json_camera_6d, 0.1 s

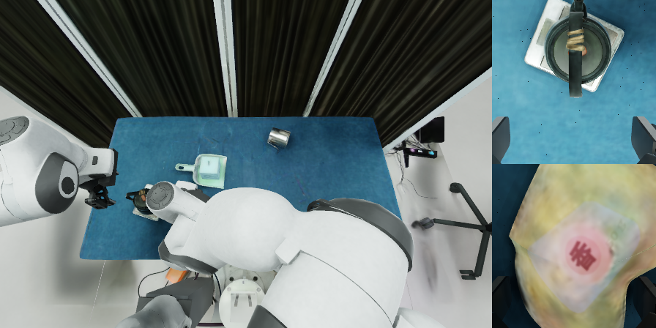R -202 203 812, -1 40 92, 98 21 -8, 85. L -402 72 666, -1 39 92, 14 91 -39, 85. Camera 845, 1 -39 -92
{"right": {"position": [-0.202, 0.203, 0.812], "rotation": [0.221, -0.895, 0.387, 0.975, 0.205, -0.083], "gripper": 0.085}, "left": {"position": [-0.402, 0.072, 0.666], "rotation": [0.991, -0.120, 0.063, 0.135, 0.911, -0.388], "gripper": 0.085}}

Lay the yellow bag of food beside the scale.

{"right": {"position": [-0.203, 0.204, 0.810], "rotation": [0.223, -0.895, 0.387, 0.975, 0.208, -0.081], "gripper": 0.085}, "left": {"position": [-0.402, 0.072, 0.666], "rotation": [0.991, -0.121, 0.063, 0.136, 0.911, -0.388], "gripper": 0.085}}
